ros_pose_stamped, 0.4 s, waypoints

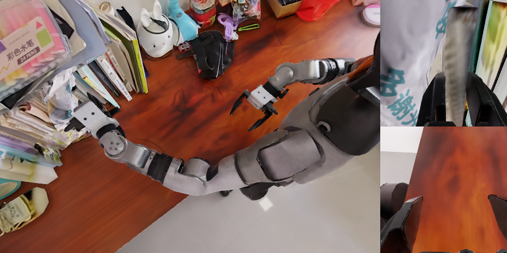R 131 60 62, -8 80 -60, 100 10 -1, 67. L 393 385 171, 100 0 -8, 1 -100 3, 18. Camera 34 315 701, 25 -18 -95, -59 -81 0
right_pose: {position: {x: 0.1308, y: 0.0599, z: 0.0620}, orientation: {x: -0.602, y: -0.660, z: -0.299, w: 0.335}}
right_gripper: {position: 0.0667}
left_pose: {position: {x: 0.3928, y: 0.3851, z: 0.1709}, orientation: {x: 0.734, y: 0.012, z: 0.679, w: 0.008}}
left_gripper: {position: 0.0183}

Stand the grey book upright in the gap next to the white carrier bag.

right_pose: {position: {x: 0.1305, y: 0.0603, z: 0.0625}, orientation: {x: -0.602, y: -0.659, z: -0.301, w: 0.335}}
right_gripper: {position: 0.0662}
left_pose: {position: {x: 0.4183, y: 0.3827, z: 0.1630}, orientation: {x: 0.744, y: 0.012, z: 0.668, w: 0.004}}
left_gripper: {position: 0.0000}
